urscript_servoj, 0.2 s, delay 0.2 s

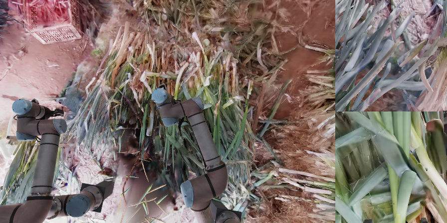R joints 120 -36 35 -90 -104 30, 687 32 597, 13 -20 -97, 0 98 -21, 52. L joints 105 -83 101 -106 -90 -10, 471 710 641, -1 0 -100, -42 91 0, 87. Camera 405 5 1937, 16 3 -99, 17 -99 0
servoj([2.0977, -0.6252, 0.6193, -1.5670, -1.8076, 0.5235]) # right
rq_move(105) # right
servoj([1.8261, -1.4559, 1.7565, -1.8550, -1.5724, -0.1690]) # left
rq_move(0) # left

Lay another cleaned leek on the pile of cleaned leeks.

servoj([2.1159, -0.5498, 0.4832, -1.5051, -1.8111, 0.5694]) # right
rq_move(106) # right
rq_move(1) # left
